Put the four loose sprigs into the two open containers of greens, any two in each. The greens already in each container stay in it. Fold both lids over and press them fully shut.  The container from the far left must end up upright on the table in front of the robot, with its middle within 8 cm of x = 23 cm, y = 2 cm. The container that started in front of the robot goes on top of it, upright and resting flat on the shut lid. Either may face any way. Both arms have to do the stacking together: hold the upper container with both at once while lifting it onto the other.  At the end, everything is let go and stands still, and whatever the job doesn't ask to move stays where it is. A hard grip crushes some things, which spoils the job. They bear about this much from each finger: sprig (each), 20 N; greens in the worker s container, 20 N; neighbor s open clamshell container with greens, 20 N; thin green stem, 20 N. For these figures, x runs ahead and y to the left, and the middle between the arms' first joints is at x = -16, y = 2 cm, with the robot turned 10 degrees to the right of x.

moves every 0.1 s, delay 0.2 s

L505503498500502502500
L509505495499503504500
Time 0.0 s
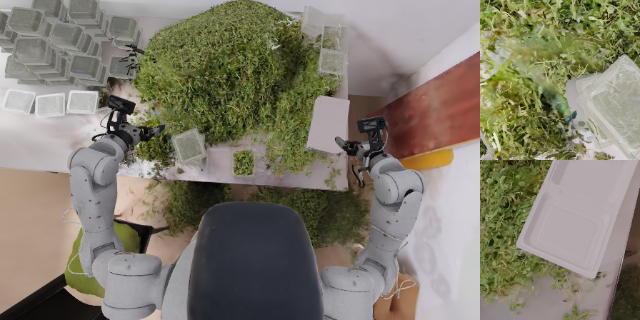C579 R593709315484562577598501520121e604717204 L423704329529561573594497465121e390710220

L519510490499507507489e482484492
L525514486498509510489e477478491
L529519483497511512484
L530518484498511511490
L530517484498511511487e485482504
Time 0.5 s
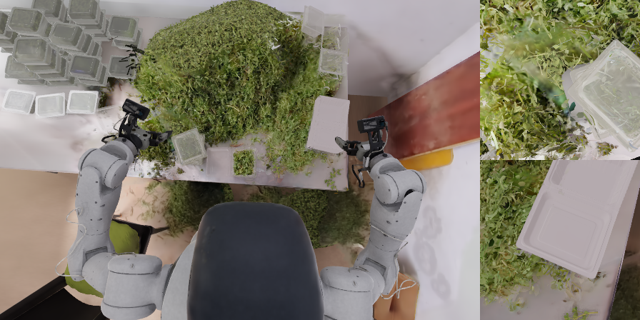C579 R593709315484562577598501520121e604717204 L433710324529567568587510452105e384704219

L530516484498511511491e483478508
L529516484498511512487
L530516484498510511491
L530516484498510511487
L531515485498511511491e496488523
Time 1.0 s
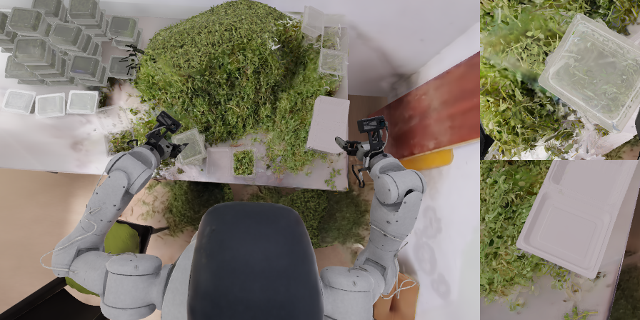C579 R593709315484562577598501520121e604717204 L446718316527574561576523439087e380698223

L531515485498511511486e498488526
L528515485499511512491
L530515484499511511487
L533514484498511510491
L533514484498511510486e515501531
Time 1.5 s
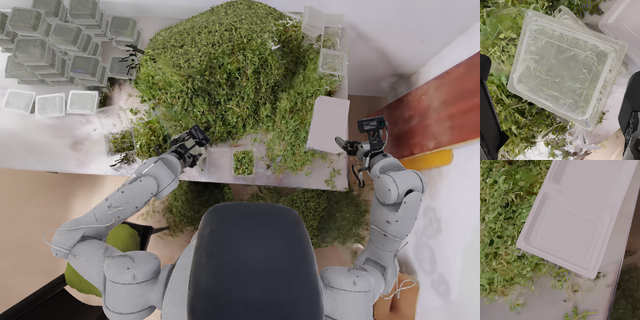C579 R593709315484562577598501520121e604717204 L460726309522581555557535426068e383696235

L532515485498511510491e513493535
L529516486498511512487
L530515486498511511491
L528514487499511511487
L527515487499511511492e524463550
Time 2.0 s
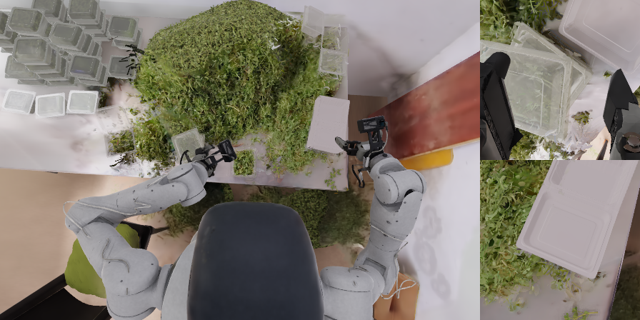C579 R593709315484562577598501520121e604717204 L477735300515587547534540415046e393692254

L527517487499511511491e530467545
L526517489500510511495
L526520488499508509495
L525522487499508508500
L522522488499507507500e536491520
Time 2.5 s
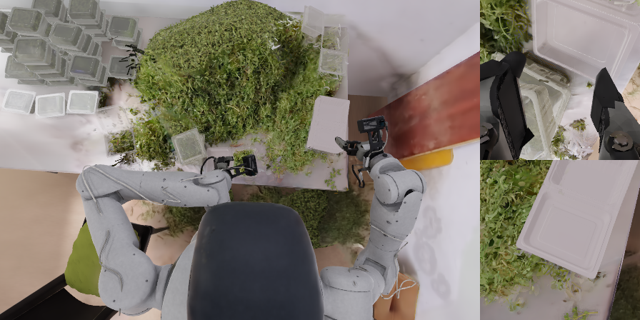C579 R593709315484562577598501520121e604717204 L489743293508589544515543411036e405682271

L518519490499505506500e532490517
L514514494500504505500
L508508496500502503500
L507507496500502502500
L507508496e517484509
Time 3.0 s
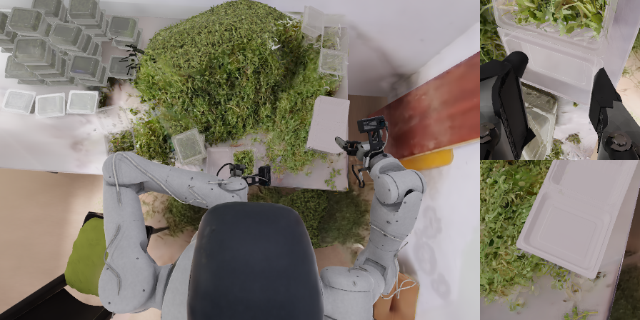C579 R593709315484562577598501520121e604717204 L498751289504591542503542409035e420678278

L507508495499502502500e519480511
L505504500501502503500
L505504500
L504505498500501501500e513487505
L503505498e515482506
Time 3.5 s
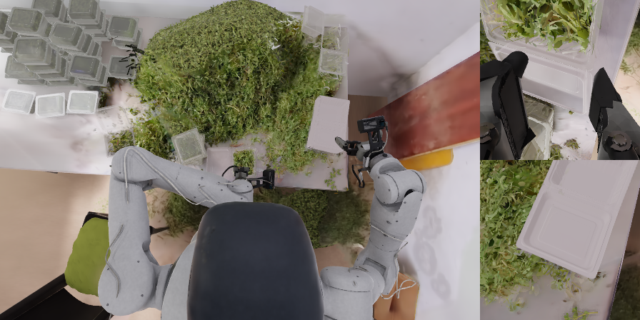C579 R593709315484562577598501520121e604717204 L501755287502591542500542409035e427674281

L503503500501502502500
L503503499
L503502499
L501501500e506491502
Le505491502
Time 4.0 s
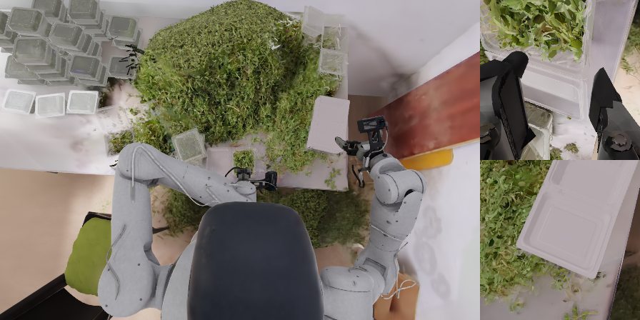C579 R593709315484562577598501520121e604717204 L502756286502591542498542409035e431670282

hold
hold
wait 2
L500504499
L499508499
L498517498500501501495e509497501
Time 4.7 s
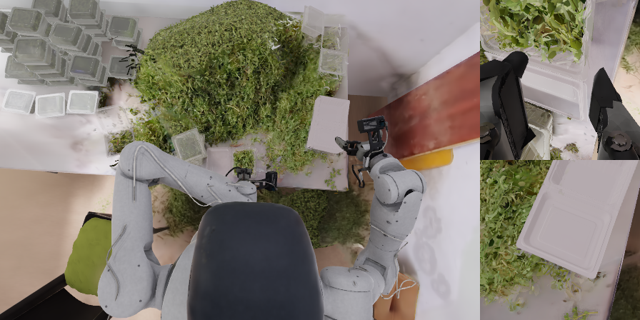C579 R593709315484562577598501520121e604717204 L502757286501591542498542409035e433669283

L498524498500501501495e511498501
L497525500500501501492
L497524500500500500494
L498521501500500500495
L498518502
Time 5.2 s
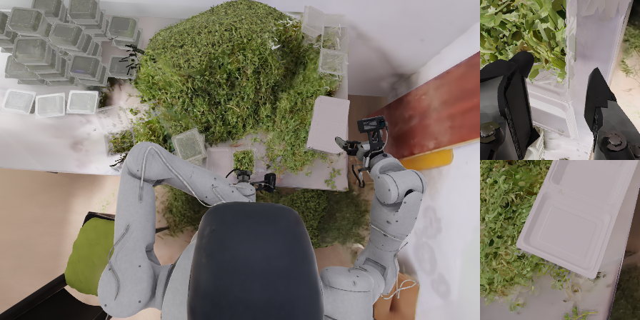C579 R593709315484562577598501520121e604717204 L502768286502591542497542409025e436671283

L499514504e506501500
L500513504e506500500
L500507504500501501495
L499502502500500501495
L500500499500500500492
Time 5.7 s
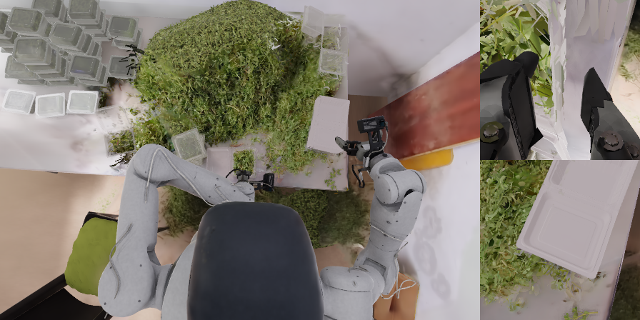C579 R593709315484562577598501520121e604717204 L502773288501591542497542409021e438673282

L500500500500500500492
L499500500500500500492
L499500499500500500494
L499500499499500500495
L499501500499500500495
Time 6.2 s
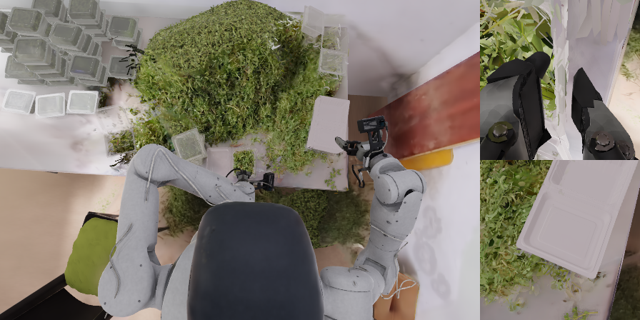C579 R593709315484562577598501520121e604717204 L502773288501591542497542409010e438673282

L499501500500500500495
L500500500500500500495
L500498498500500500506
L501496497
L507496491500494500500
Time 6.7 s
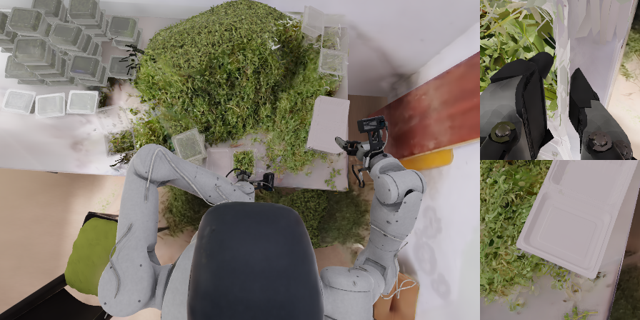C579 R593709315484562577598501520121e604717204 L502773287501591542497542409009e440674282

L514496487500487500500
L520498483500485499500
L518499486500486499500e529504496
L513500490500490500500e524499498
L511499495501492500500
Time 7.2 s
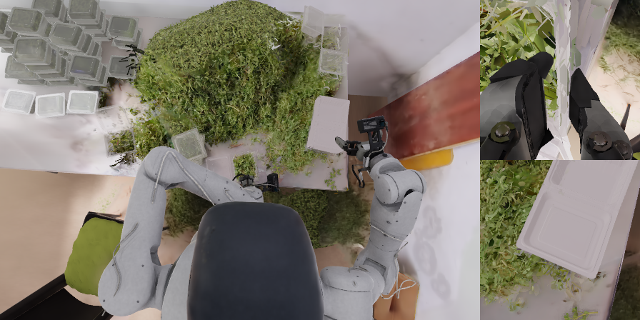C579 R593709315484562577598501520121e604717204 L506772281493591540515541410009e446676281

L509499496500491500500
L509500494500492499500
L508499495500493499500e515497498
L507500495500495500500e514494498
L507500500501496500500
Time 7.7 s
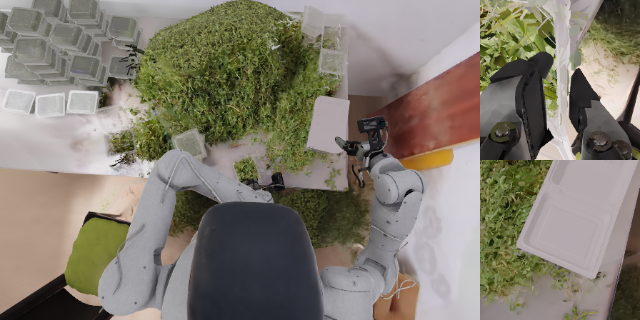C579 R593709315484562577598501520121e604717204 L510773278487591539528541413009e454677279

L506502500501495500500
L505503498500494500500
L505502497500496499500
L503501499
Le504496500
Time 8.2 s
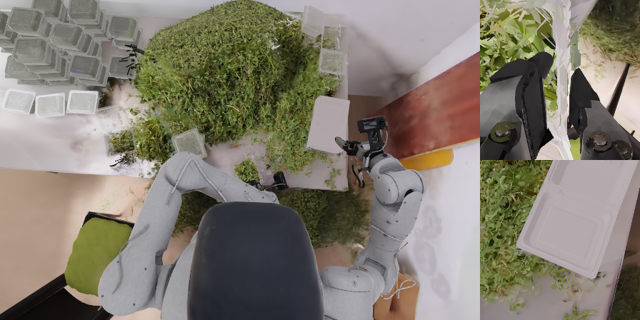C579 R593709315484562577598501520121e604717204 L512773278483591539535542416009e458677278

Le504496500
hold
hold
hold
hold
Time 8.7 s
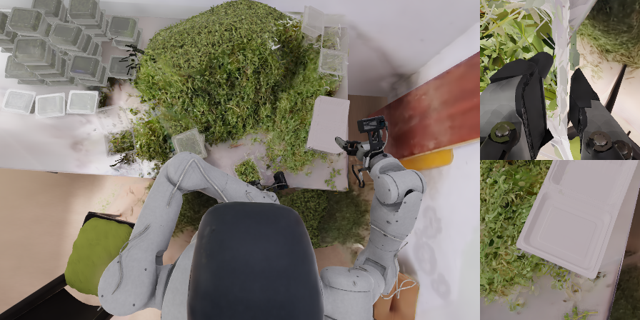C579 R593709315484562577598501520121e604717204 L512773277484591539536542417009e459676278

R496503500499500500500 L501500499500501500517
R493507500498500500500 L500500499500501500517
R484514501496501499490e515488496 L499500500500500500512
R478519501494501499490e519483497
R475524499493499497485 L500494500
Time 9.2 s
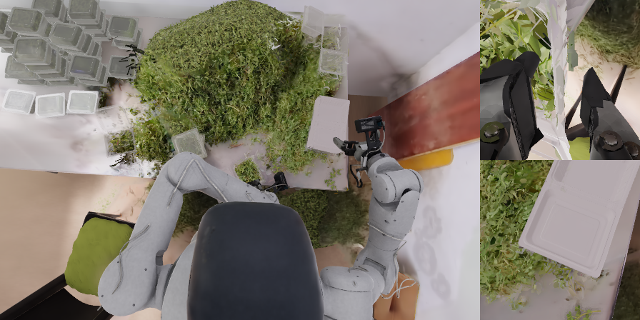C579 R591711316485563576598502518119e605716205 L512774277484591539535542416024e459675278

R475523500493500498491 L501488498e504487502
R473522501493501499487e510489511 L501478496e504479504
R473522501494500499492e512487512 L501471496501502500500
R476523500493500497488 L493474500503507500500
R475522501493501498492 L484481505505510500500
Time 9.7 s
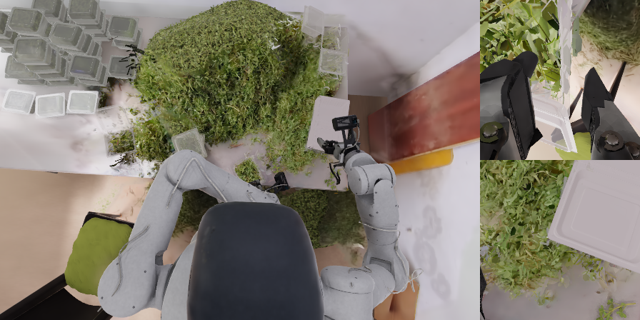C579 R578723316487573568599502516098e609712208 L512766276484591539535542416024e458670280

R473521502494500499487 L473488510506513500509
R473522502494500499491e501494520 L468492512507516500509
R473522501493501499487e502492522 L464494512507517501511e476476506
R476521501493500498492 L464495512507516501506
R474521502494500499488 L465494513508516501508
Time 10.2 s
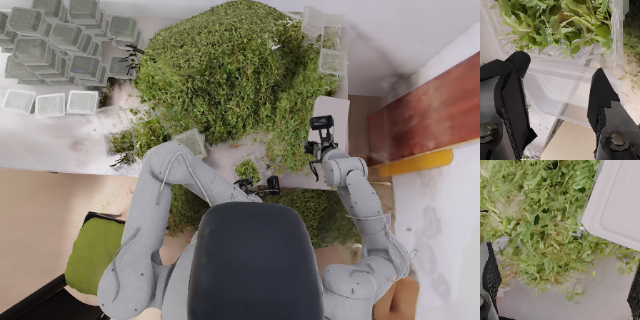C579 R564736316491582557599501514079e608711218 L499760280498586552512552415036e449658283

R473522502494501499492 L464494512507517501505
R472522502493501499487e492497524 L464495510507517501508e465487500
R472522502493500500491e494493526 L464495510507516501505e463491499
R476520503494500498487 L467499503507515501506
R475521502494501498492 L471501501507516501500
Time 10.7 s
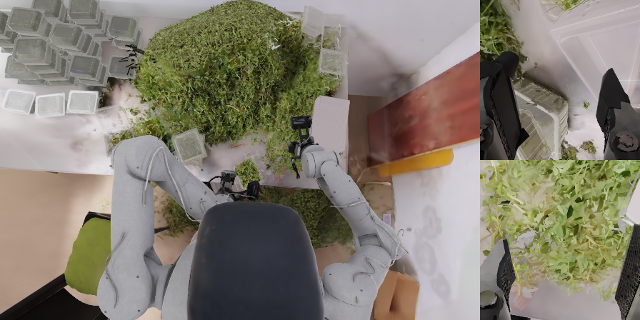C579 R552748317493588547599501512061e603711228 L484757286515578561487563423047e437650284

R472522501494501499488 L474505494507517501500e486501499
R472522501493501500492e484499522 L476507491507517501500e488508500
R472522501494500500492e485497521 L478512483506516501500
R475521504496500499495 L482513481507517502500
R474523502496500499500 L485515478507519502500e496527501
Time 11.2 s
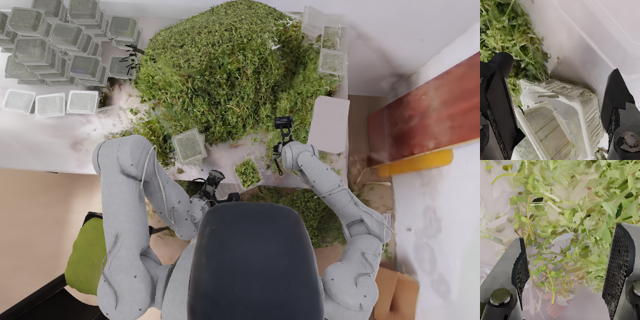C579 R541758317495592538599501510047e596712237 L474758284534569564468572438049e431651283

R476522501497500499500 L485515480507516501500e484528499
R483514501 L487511487504509501500
R493505500e498496506 L489510487503509501500
Re504493506 L491508488505511501500e471516494
R502499502 L488510487504510501500e462516491
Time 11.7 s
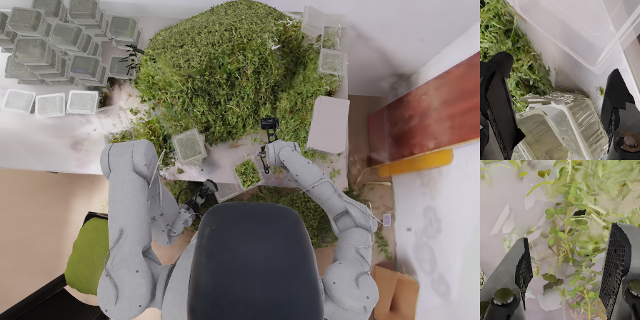C579 R531766318496594534600501510044e589713242 L470763275550562560454578457049e428660283

R501499502 L491506494502504500500
L494505495502504500500
L496504494502505500500e475506491
L494505493502505501500e468506489
L495503496502503500500
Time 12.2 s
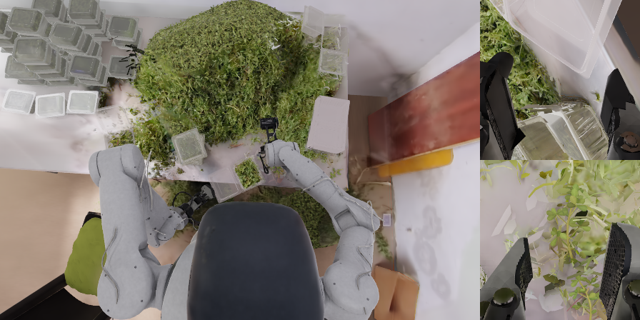C579 R532766318496594534600500510044e590711243 L466767271557560556448579469049e418665281

Re504494504 L497503496502503499500
Re505493505 L497503495502504500500e478504490
R502499501 L495504495502504501500e475503488
L496502498
L499501499
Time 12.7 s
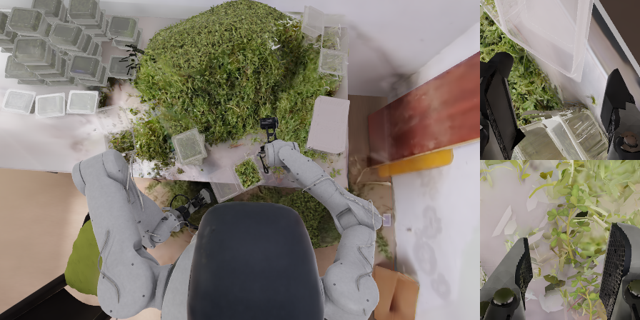C579 R532766318496594535600500510044e591710244 L464768268561558554445580476049e408667277

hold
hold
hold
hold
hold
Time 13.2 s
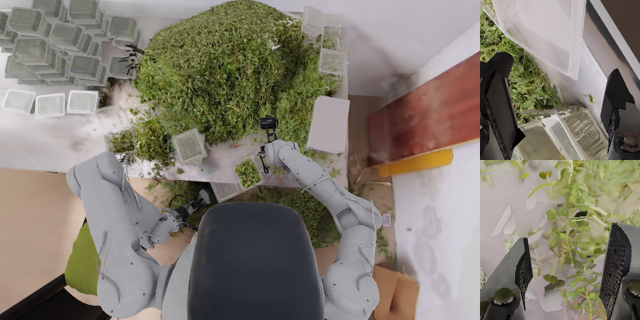C579 R532766318496594534600500510044e591710244 L464768268561558554446580476049e406668276

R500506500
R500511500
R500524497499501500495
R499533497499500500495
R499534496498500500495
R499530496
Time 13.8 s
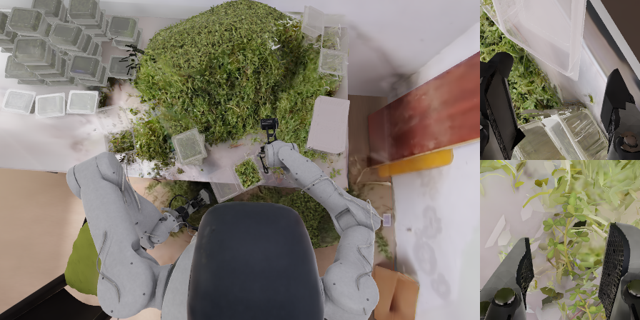C579 R532773319497593535600500510040e590712242 L464768268561558554446580476049e406668276

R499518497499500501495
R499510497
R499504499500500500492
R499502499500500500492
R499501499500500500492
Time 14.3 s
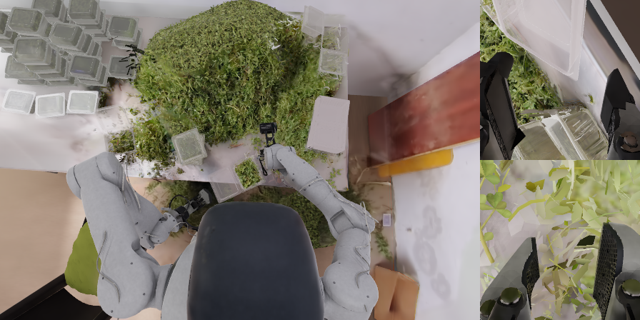C579 R532781318496594534600500509033e588715240 L464768268561558554446580476049e406668276

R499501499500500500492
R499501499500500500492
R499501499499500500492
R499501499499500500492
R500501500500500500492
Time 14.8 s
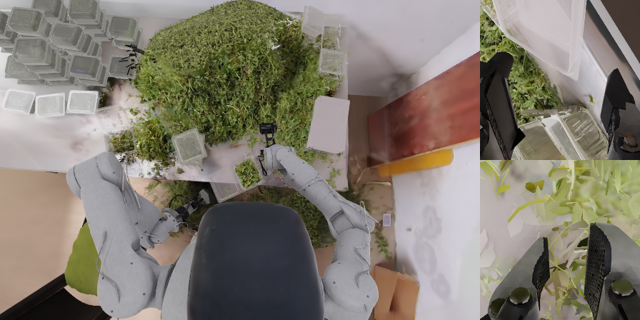C579 R532781318496594534600500509018e587715240 L464768268561558554446580476049e406668276

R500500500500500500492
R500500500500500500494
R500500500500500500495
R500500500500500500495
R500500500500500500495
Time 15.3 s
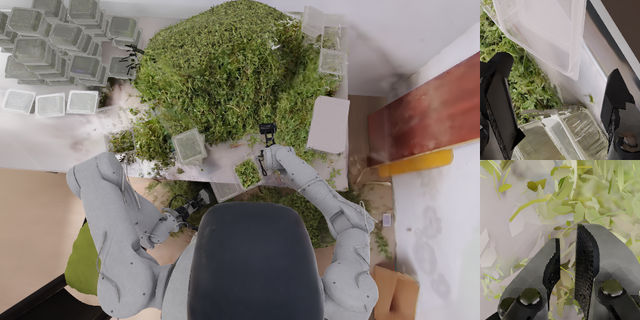C579 R532781318496594534600500509006e587715240 L464768268561558554446580476049e406668276

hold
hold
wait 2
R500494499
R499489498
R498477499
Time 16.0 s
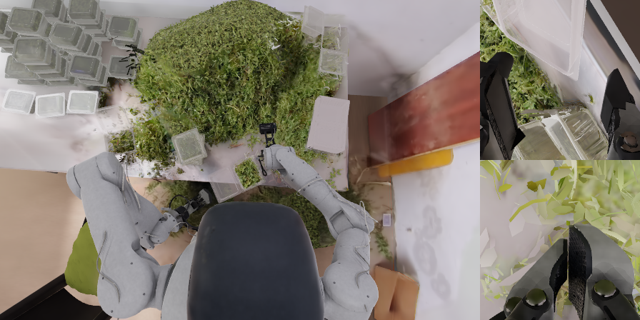C579 R532780317496594534600501509000e588714241 L464768268561558554446580476049e406668276

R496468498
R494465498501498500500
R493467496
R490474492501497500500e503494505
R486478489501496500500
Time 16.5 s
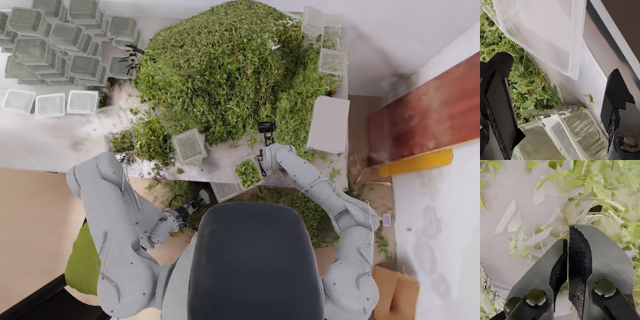C579 R529766315496594533599501511000e590711243 L464768268561558554446580476049e406668276

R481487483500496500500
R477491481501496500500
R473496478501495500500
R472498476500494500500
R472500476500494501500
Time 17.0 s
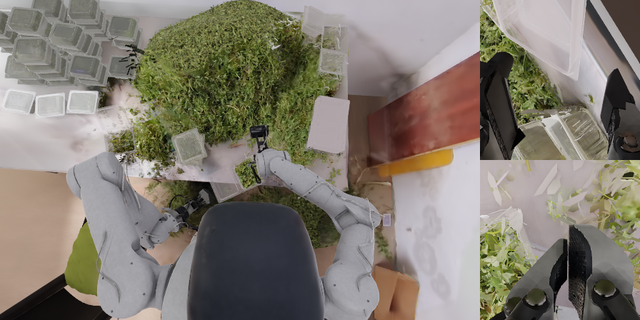C579 R520762307494594534599500517000e589710245 L464768268561558554446580476049e406668276

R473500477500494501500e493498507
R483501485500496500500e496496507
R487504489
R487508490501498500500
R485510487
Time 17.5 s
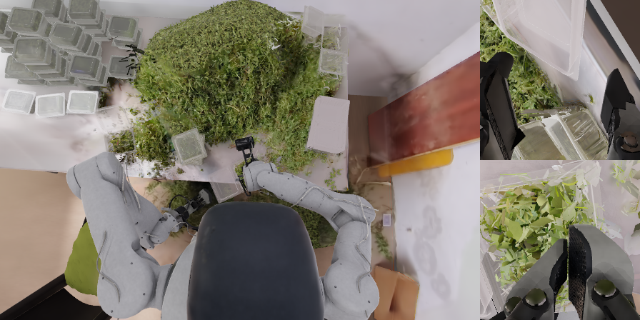C579 R510762298492594534597500524000e586711246 L464768268561558554446580476049e406668276

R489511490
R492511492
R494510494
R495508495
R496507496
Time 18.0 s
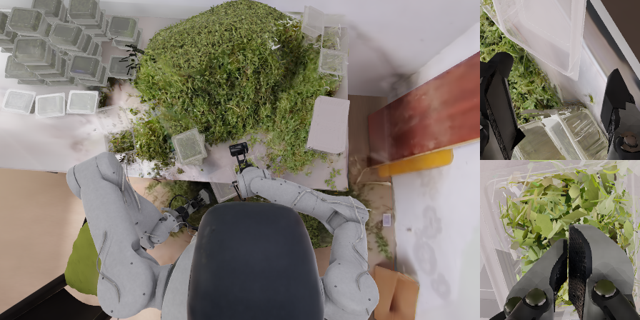C579 R504767294491594533597500526000e583714245 L464768268561558554446580476049e406668276

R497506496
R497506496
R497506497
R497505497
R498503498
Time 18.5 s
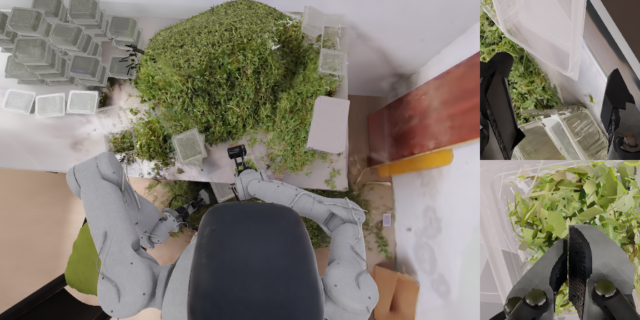C579 R503770293491594533597501526000e581715244 L464768268561558554446580476049e406668276

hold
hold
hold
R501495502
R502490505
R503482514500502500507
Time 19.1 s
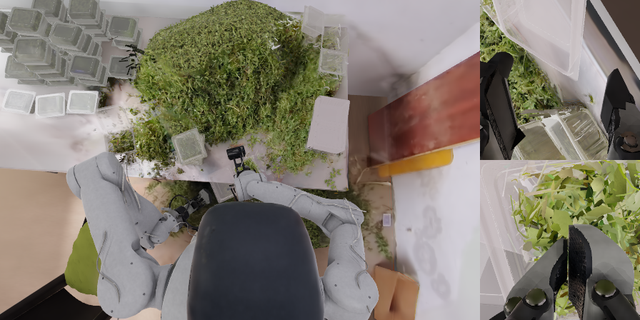C579 R503770292491594533597501526000e580715244 L464768268561558554446580476049e406668276

R505477520500504500507
R506482530501506500514
R507491535501507500512
R508497536501508500520
R508498536501508501515
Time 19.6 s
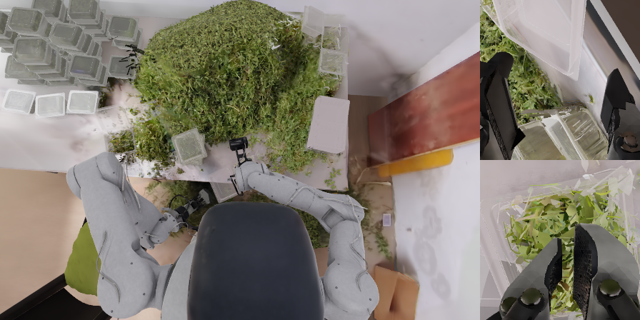C579 R505764302494594533598500519012e579713248 L464768268561558554446580476049e406668276

R508499536500508501521
R508500535500508500514
R504499522500505500508
R503504517500503500506
R503509517500502500505
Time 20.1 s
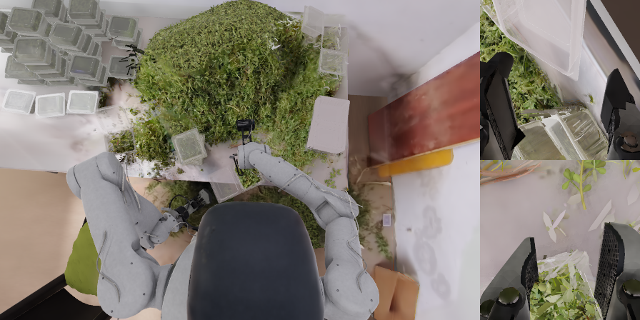C579 R509764318498594534600500506039e574712251 L464768268561558554446580476049e406668276

R504510517
R502510511
R502510508500501500500
R501509506
R500507505
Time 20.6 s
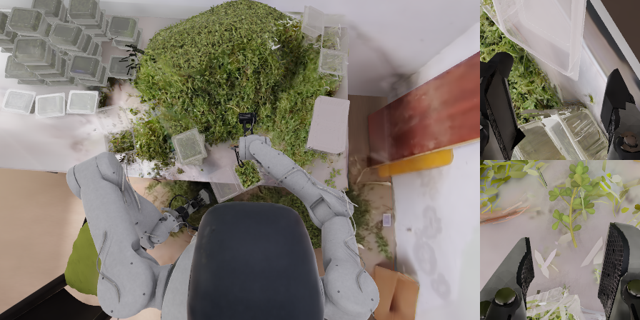C579 R511769325499594535600500504042e570712252 L464768268561558554446580476049e406668276

R500505504
R501505503499501501500
R501505503
R501505504
R500505503
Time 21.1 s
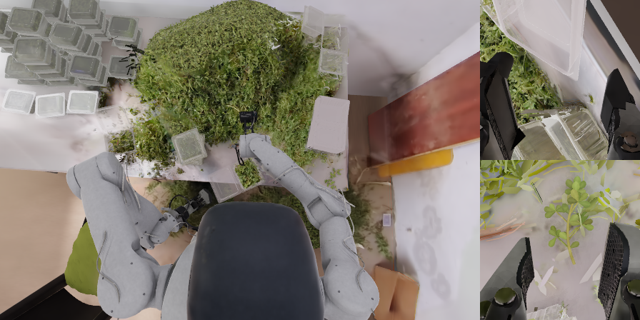C579 R512772327499594534600500503042e569713251 L464768268561558554446580476049e406668276

R500503501
R499501500
hold
hold
hold
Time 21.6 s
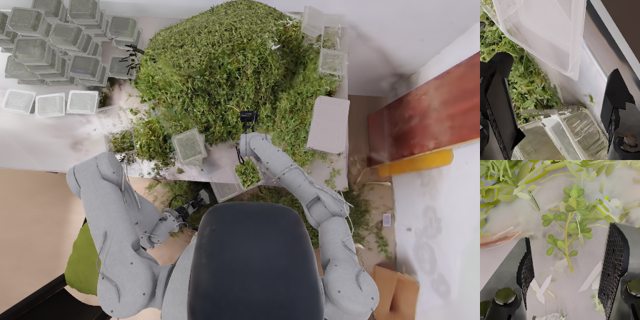C579 R512773328499594534600501503042e568713251 L464768268561558554446580476049e406668276

hold
R500502501
R500505501
R500511500500500500495
R499516499500500500495
R499518498
R499517498
R500511499
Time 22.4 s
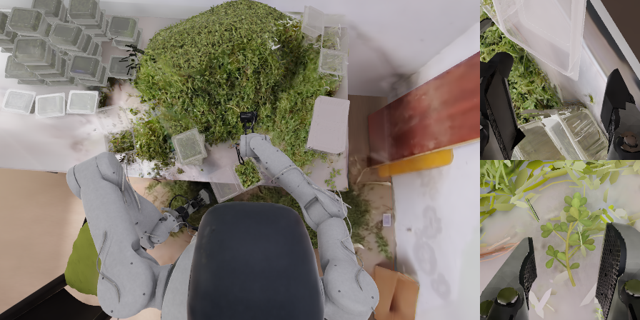C579 R512778328499594535600501503038e566714250 L464768268561558554446580476049e406668276

R500507499e493506494
R500502500500500500495e494505495
R498502498499500501495
R499501499500500500492
R500500499500500500492
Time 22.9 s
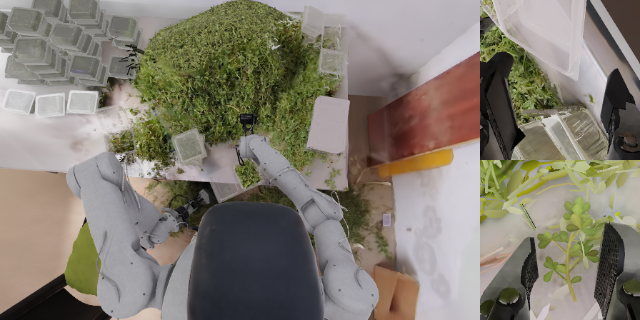C579 R512781328498594534600501503035e564716248 L464768268561558554446580476049e406668276

R500500499500500500492
R500500500500500500492
R501501500500500500492
R501500500500500500492
R500500500500500500492
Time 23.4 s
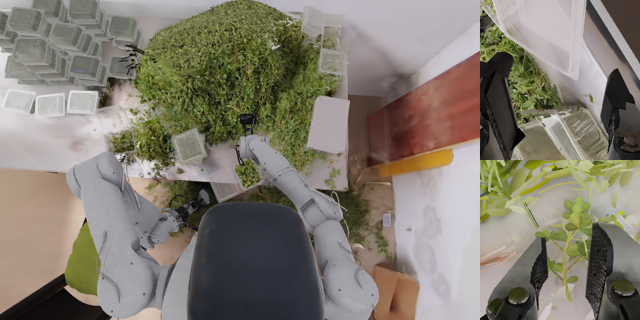C579 R511781328498594535600501503022e564716248 L464768268561558554446580476049e406668276

R500500500500500500492
R500500500500500500495
R500500500500500500495
R499495499500500500506
R499489498
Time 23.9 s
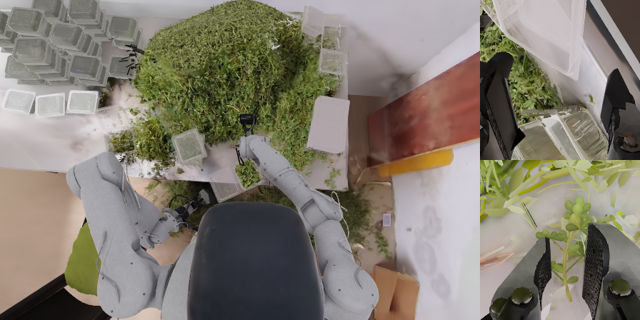C579 R512781328498594535600501503020e565716248 L464768268561558554446580476049e406668276

R499478498
R500469497501498500500
R499466496501497500500
R500467495501497499500
R498473490501496499500
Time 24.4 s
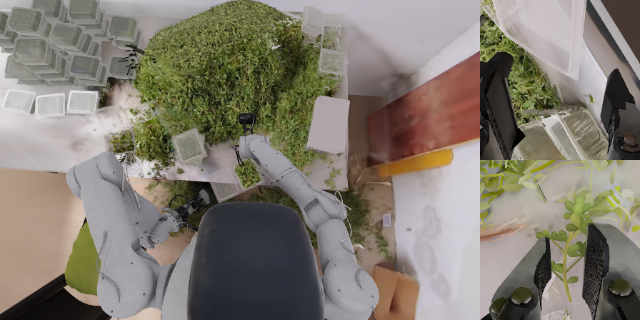C579 R511770324497594533600501505020e569714249 L464768268561558554446580476049e406668276

R497477486501494500500
R495485479501492500500
R495490476501491500500
R494496470501490500500
R494500467500489500500
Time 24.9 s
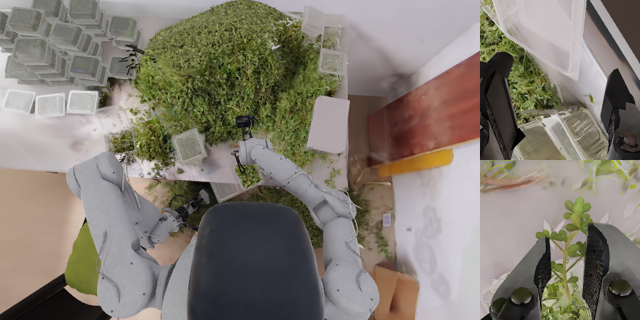C579 R508761316494594534599501516020e574713250 L464768268561558554446580476049e406668276

R493503465500489499500
R493503466500490499500
R495502479500494500500
R497507484500496500500e508498499
R497511484500497500500e508498498
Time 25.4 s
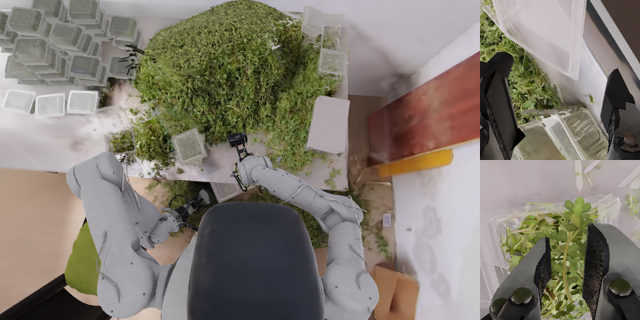C579 R504762301488594532595501532020e580714245 L464768268561558554446580476049e406668276

R498511484500496499500
R498509489
R498510491
R499509492
R499507494
